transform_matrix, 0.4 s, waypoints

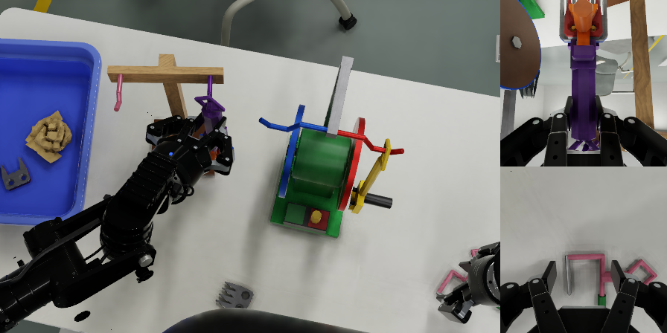R 328 -259 34, 10 17 -98, 91 -42 2, 68. L 437 185 215, 85 -15 -50, 18 98 0, 29. Camera 78 32 1034, 35 9 -93, 25 -97 0
right matrix: 0.412 0.906 0.095 0.328 0.891 -0.423 0.166 -0.259 0.190 0.017 -0.982 0.034; gripper: 0.068
left matrix: -0.492 0.176 0.853 0.437 0.087 0.984 -0.153 0.185 -0.866 -0.002 -0.499 0.215; gripper: 0.029

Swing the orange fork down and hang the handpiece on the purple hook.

right matrix: 0.412 0.906 0.096 0.329 0.891 -0.422 0.165 -0.259 0.190 0.018 -0.982 0.034; gripper: 0.069
left matrix: -0.495 0.176 0.851 0.440 0.087 0.984 -0.153 0.187 -0.865 -0.002 -0.502 0.203; gripper: 0.000
